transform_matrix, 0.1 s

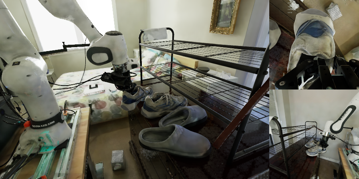R 381 112 85, 12 21 -97, -72 69 6, 16. Camera 279 -564 427, 19 89 -42, 97 -24 -7
matrix: -0.681 -0.722 0.121 0.381 -0.693 0.689 0.212 0.112 -0.236 0.061 -0.970 0.085; gripper: 0.016

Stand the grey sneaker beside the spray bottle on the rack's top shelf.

matrix: -0.678 -0.718 0.157 0.339 -0.688 0.696 0.208 0.094 -0.259 0.033 -0.965 0.166; gripper: 0.000
